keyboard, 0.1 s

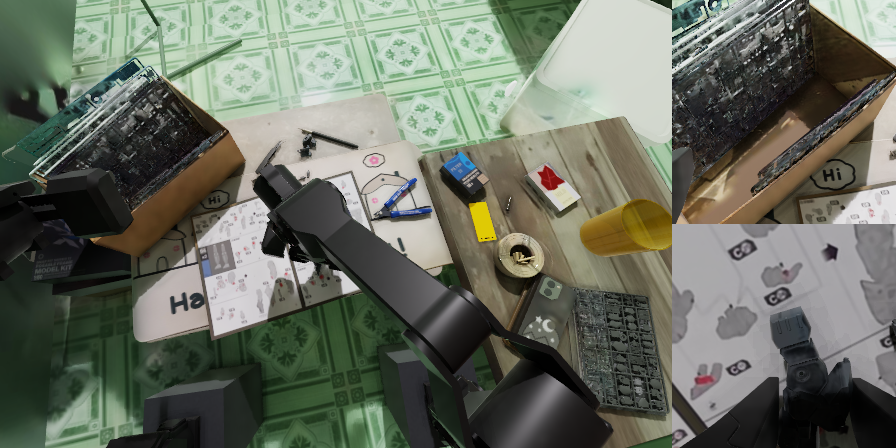R -24 547 102, 1 100 0, 98 -1 -21, 24. L -306 304 138, -11 66 75, 99 0 15, 86. Camera 584, 0 96 29, 100 0 0

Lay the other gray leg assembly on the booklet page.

R> d3 f2 s2 q3 x5
